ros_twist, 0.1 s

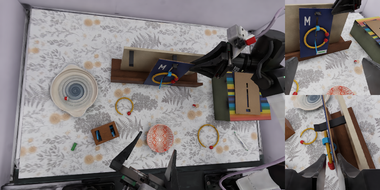R 475 -43 246, 15 95 -29, 94 -22 -25, 15. L 238 109 318, 89 -46 2, -45 -86 22, 93. Camera 315 218 702, 12 -19 -97, -1 -98 19

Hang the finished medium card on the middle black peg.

right_twist: {linear: {x: 0.012, y: -0.014, z: 0.113}, angular: {x: 0.01, y: -0.04, z: 0.00}}
right_gripper: {position: 0.015}
left_twist: {linear: {x: 0.000, y: 0.000, z: 0.000}, angular: {x: 0.00, y: 0.00, z: 0.00}}
left_gripper: {position: 0.093}
